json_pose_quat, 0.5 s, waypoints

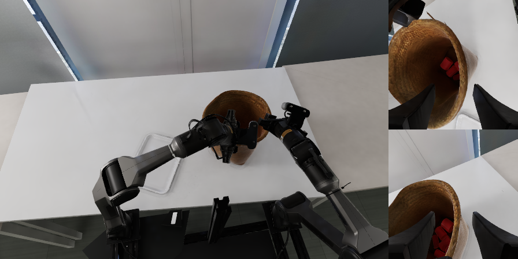R 262 -273 287, 84 -1 -54, -20 -93 -30, 56. L 202 -122 278, 36 -41 -84, -87 18 -46, 55. Camera -182 21 972, 53 -1 -85, -6 -100 -2
{"right": {"position": [0.262, -0.273, 0.287], "rotation": [0.084, -0.861, 0.163, -0.474], "gripper": 0.056}, "left": {"position": [0.202, -0.122, 0.278], "rotation": [0.024, -0.573, 0.769, -0.282], "gripper": 0.055}}

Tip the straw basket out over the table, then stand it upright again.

{"right": {"position": [0.296, -0.270, 0.241], "rotation": [0.092, -0.860, 0.165, -0.473], "gripper": 0.055}, "left": {"position": [0.209, -0.132, 0.227], "rotation": [0.037, -0.584, 0.780, -0.222]}}
